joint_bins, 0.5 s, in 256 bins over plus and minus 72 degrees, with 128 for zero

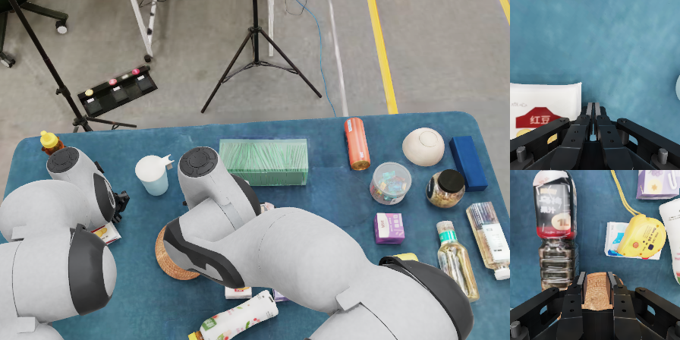R joints 27 14 7 -124 -3 138 75, 466 63 150, 0 -1 -100, -99 -10 0, 24. L joints 0 30 10 -123 -17 153 -55, 562 351 26, 3 -4 -100, 55 -83 6, 2. Camera 54 -42 1178, 49 1 -87, -2 -100 -2

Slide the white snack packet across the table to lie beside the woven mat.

128 128 128 128 128 128 128 73 130 126 134 124 121 130 122 0
